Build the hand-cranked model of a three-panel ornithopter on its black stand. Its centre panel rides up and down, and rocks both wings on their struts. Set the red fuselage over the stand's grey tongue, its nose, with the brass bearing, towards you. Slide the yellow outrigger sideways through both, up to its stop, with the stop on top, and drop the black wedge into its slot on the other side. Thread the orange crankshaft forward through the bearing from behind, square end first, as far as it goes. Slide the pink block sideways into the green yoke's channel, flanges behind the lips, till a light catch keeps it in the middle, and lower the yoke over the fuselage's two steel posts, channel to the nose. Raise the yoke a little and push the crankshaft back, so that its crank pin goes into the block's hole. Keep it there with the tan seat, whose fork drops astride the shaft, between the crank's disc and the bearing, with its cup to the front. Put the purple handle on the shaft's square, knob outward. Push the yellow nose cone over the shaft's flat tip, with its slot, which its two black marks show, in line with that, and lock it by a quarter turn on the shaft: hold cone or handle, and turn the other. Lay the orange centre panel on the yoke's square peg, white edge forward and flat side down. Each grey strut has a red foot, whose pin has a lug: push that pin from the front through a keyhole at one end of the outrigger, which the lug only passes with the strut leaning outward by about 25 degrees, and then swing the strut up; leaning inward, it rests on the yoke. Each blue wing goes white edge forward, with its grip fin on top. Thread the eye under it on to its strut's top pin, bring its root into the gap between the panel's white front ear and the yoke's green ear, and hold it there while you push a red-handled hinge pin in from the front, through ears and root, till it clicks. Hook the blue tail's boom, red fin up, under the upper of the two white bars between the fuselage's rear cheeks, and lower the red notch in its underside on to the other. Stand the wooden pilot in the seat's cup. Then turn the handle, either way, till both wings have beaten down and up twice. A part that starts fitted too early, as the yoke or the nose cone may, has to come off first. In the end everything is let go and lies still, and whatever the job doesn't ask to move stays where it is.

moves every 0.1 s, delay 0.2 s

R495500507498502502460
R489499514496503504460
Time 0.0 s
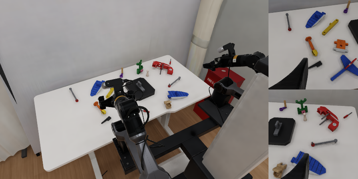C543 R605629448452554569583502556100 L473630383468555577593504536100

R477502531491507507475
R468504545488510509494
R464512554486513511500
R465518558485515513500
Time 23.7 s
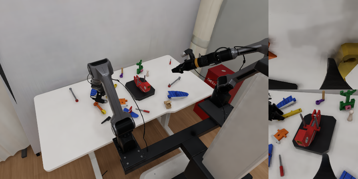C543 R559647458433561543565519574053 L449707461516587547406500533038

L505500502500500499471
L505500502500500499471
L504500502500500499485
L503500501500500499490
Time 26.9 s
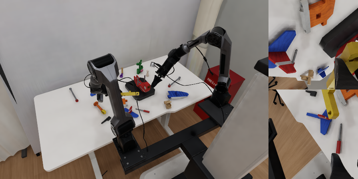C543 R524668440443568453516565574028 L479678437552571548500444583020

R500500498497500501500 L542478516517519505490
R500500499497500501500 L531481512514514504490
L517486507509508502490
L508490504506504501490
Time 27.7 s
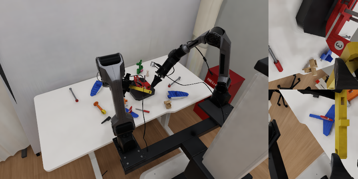C543 R524668440442565451516567572028 L496672444560565547524430567020

L501494501
L501495501
L500498500
hold
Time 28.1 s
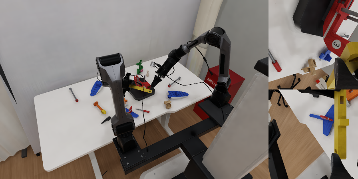C543 R524668440442565451516567572028 L496671444560564548524428565020

hold
hold
R495505495
R491510490498500499500
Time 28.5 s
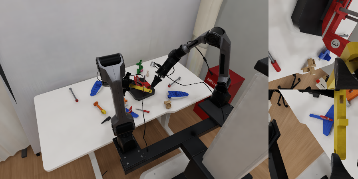C543 R524668440442565451516567572028 L496671444560564548524428565020

R487515488
R484518486
R485513491
R487508495
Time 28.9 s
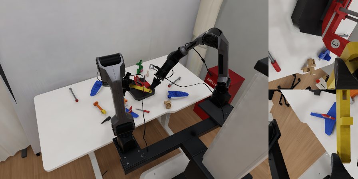C543 R522673436443565449517570570028 L496671444560564548524428565020

R491502499
R493499502
R494498503502501502488
R494498503502501501488
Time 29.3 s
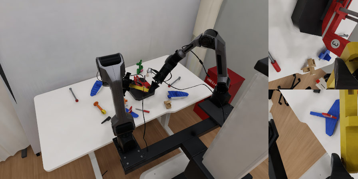C543 R520675434444565449517570570028 L496671444560564548524428565020

R495498502502500501494
R495498502
R496498502
R498499501
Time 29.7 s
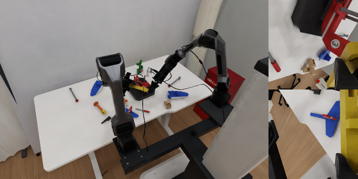C543 R519675434443565450517569570017 L496671444560564548524428565020

R499500501500500500490
R500500500500500500490
R501501500500500500494
R501501500500500500494
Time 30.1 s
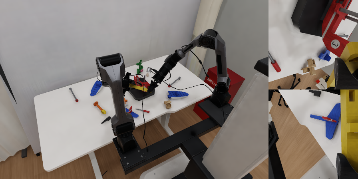C543 R518675434442565450517569571014 L496671444560564548524428565020

R500500500500500500494
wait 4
L501500500500500500514
L501500500500500500511
L501500500500500500506
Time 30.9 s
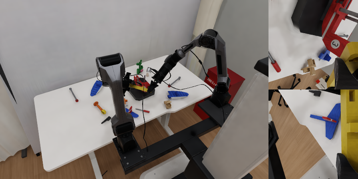C543 R518675434442565450517569571014 L496671444560564548524428565024

hold
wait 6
L496496497
L491491494
L485485488
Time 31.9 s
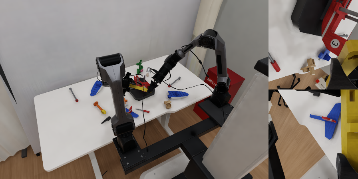C543 R518675435442565450517569571014 L496670444560563548524428565030

L480482484
L484487486
L491493490
L496497495
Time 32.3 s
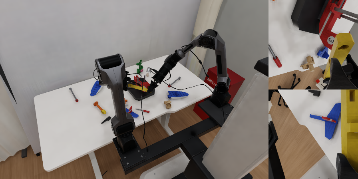C543 R518675435442565450517569571014 L491665441560563549524427564030

L497499497
L497500498
L497500498
L497500498
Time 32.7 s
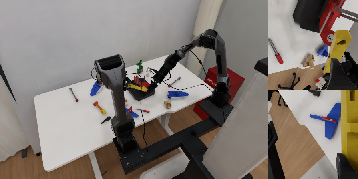C543 R518675435442565450517569571014 L491664440561563549524427564030

L498500498
L498500499
hold
hold
hold
